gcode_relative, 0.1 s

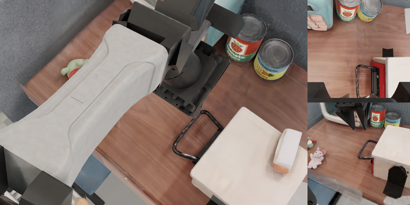R 293 19 123, 36 -19 -91, 2 -98 21, 38. Camera 70 -109 770, 28 25 -93, 66 -75 0

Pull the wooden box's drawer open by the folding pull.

G91 G1 X-0.9 Y0.0 Z-2.6 A-0.2 B0.4 C0.0 S37.6
